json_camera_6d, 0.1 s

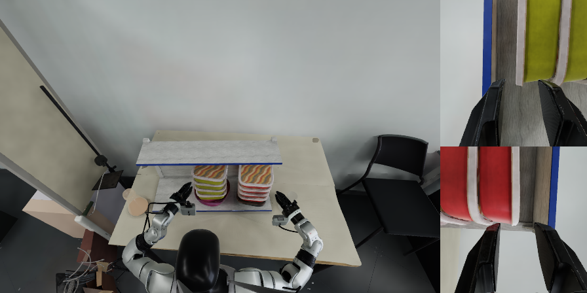R 243 205 823, -50 -66 56, -7 -62 -78, 29. L -127 168 821, 51 -59 62, 0 72 69, 28. Camera 1016, -1 -65 -76
{"right": {"position": [0.243, 0.205, 0.823], "rotation": [-0.866, 0.426, -0.262, -0.066, -0.616, -0.785], "gripper": 0.029}, "left": {"position": [-0.127, 0.168, 0.821], "rotation": [0.862, 0.350, -0.365, -0.002, 0.724, 0.690], "gripper": 0.028}}

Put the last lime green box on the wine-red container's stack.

{"done": true}
